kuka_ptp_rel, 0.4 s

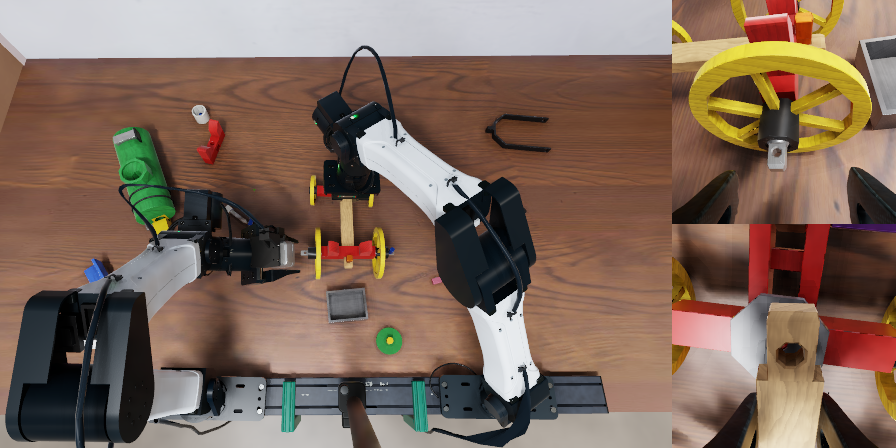R joints 34 132 109 -64 -5 32, 376 9 62, -1 10 -99, 2 -99 -10, 23. L joints 0 92 35 -21 54 83, 246 113 76, 11 -80 -59, -99 -5 -13, 52. Camera 56 27 794, 34 0 -94, 0 -100 0

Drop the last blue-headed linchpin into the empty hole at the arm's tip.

R: PTP_REL {A1 0.94, A2 1.81, A3 2.93, A4 -1.65, A5 1.81, A6 0.83}
R: GRIP(7.5)
L: PTP_REL {A1 -0.36, A2 1.04, A3 3.94, A4 -4.00, A5 -3.91, A6 -14.25}
L: GRIP(51.2)
